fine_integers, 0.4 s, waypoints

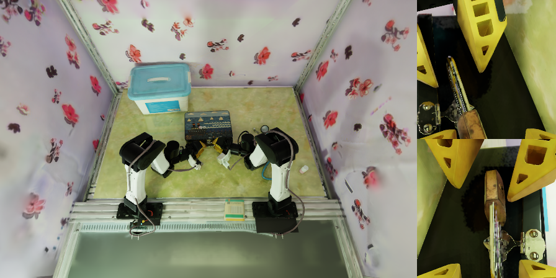R 316 -41 57, 36 91 -20, 12 17 98, 29. L 303 23 46, 48 -84 -26, -15 21 -97, 34. Camera -165 -3 950, 50 -1 -87, -1 -100 0
31645,-4062,5668,4900,22358,18353,2876,30258,2285,4643,-6100,21996,-16968,3449

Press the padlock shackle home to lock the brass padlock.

30615,-3385,6105,4442,22358,18681,2970,29768,2048,5611,-5734,21817,-17251,3536
